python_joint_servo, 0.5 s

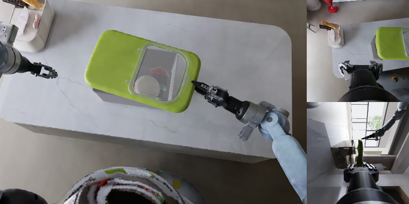R joints -46 40 -10 80 -68 43 41, 454 -109 182, 37 93 1, -1 -1 100, 30. L joints -100 -37 157 -113 -126 31 -9, 414 387 227, 27 -6 -96, -16 -99 2, 103. Camera 98 -18 1078, 29 4 -96, 14 -99 0
right.servo_j([-0.807, 0.698, -0.183, 1.398, -1.183, 0.751, 0.714])
right.gripper.move(0.030)
left.servo_j([-1.743, -0.644, 2.748, -1.975, -2.205, 0.547, -0.149])
left.gripper.move(0.103)

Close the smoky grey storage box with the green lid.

right.servo_j([-0.566, 0.755, -0.419, 1.213, -1.233, 0.806, 0.845])
right.gripper.move(0.000)
left.gripper.move(0.104)
